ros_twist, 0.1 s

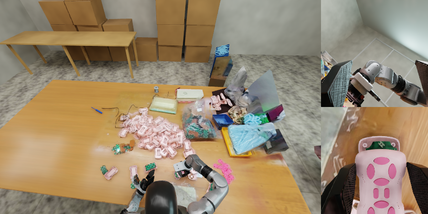R 263 -123 49, -8 41 -91, 97 23 2, 51. L 224 52 178, 52 -61 59, -75 0 66, 65. Camera -63 -5 1036, 69 -2 -72, -6 -100 -3

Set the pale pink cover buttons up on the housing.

right_twist: {linear: {x: -0.005, y: 0.010, z: -0.013}, angular: {x: 0.00, y: 0.00, z: 0.00}}
right_gripper: {position: 0.010}
left_twist: {linear: {x: 0.000, y: 0.000, z: 0.000}, angular: {x: 0.00, y: 0.00, z: 0.00}}
left_gripper: {position: 0.066}
